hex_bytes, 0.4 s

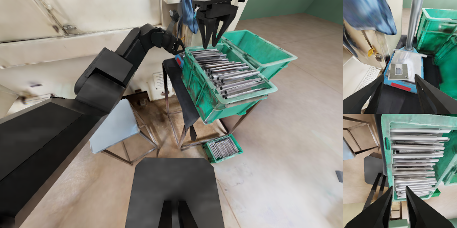R 117 141 331, 11 99 -11, 95 -7 30, 27. L 45 258 565, 74 47 48, 54 0 -84, 64. Base. Camera 352, 0 86 50, 100 -1 0

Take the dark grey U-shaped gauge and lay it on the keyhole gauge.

800800800800800800BB092980D6637FE82580C5BC800800800
